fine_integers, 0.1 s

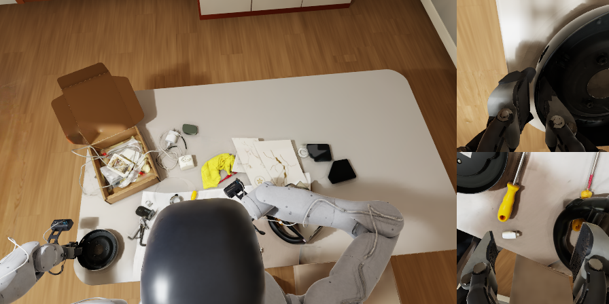R 311 -133 145, 7 5 -100, 58 -82 0, 79. L 234 547 41, 21 -5 -98, -1 -100 5, 3. Camera 74 -46 1225, 41 -1 -91, -6 -100 -2
31072,-13311,14470,-29665,-9471,-1304,7948,23380,54723,4122,30748,-110,3225,326

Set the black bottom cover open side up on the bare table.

31070,-13293,14490,-29658,-9488,-1309,8000,23294,54614,2692,30706,-127,3187,0
